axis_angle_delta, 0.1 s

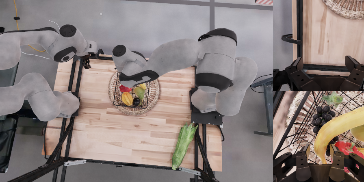R 173 60 100, -9 -4 -100, -91 -40 9, 43. L 261 285 183, 0 0 -100, -100 2 0, 85. Camera -143 2 1130, 20 -1 -98, -4 -100 0

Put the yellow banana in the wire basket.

right position: -1.2 -0.9 4.0; rotation: -0.42 0.52 0.74 0.6; gripper: 8.3
left position: 0.0 0.0 0.0; rotation: 0.30 0.65 0.70 0.1
